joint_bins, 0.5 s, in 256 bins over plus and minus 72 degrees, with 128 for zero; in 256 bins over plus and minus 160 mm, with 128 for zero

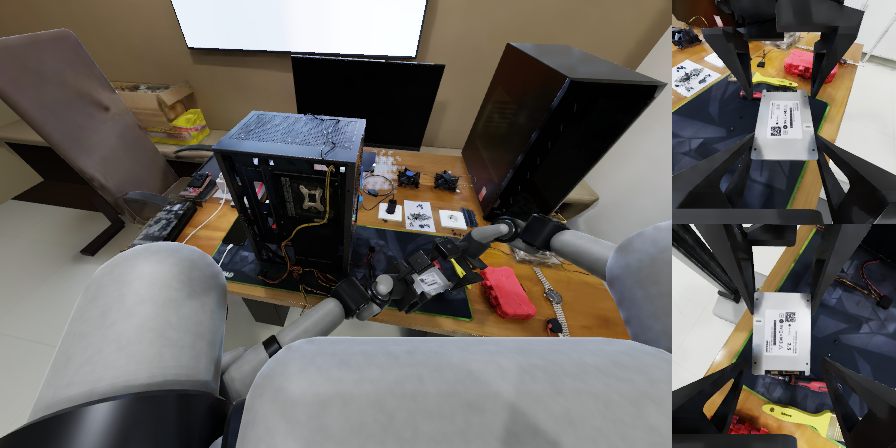R joints -9 67 -23 -109 -5 -11 -76, 410 -226 84, -18 44 -88, 93 37 -1, 89. L joints 6 25 -50 -117 -6 31 -20, 381 -158 74, 31 -81 -50, -93 -36 1, 69. Torso joints 658. Base. Camera 62 61 634, 70 0 -72, 0 -100 0

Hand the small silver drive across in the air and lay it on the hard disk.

127 140 132 128 134 106 124 255 129 135 130 121 130 127 128 164 128 128 128 128
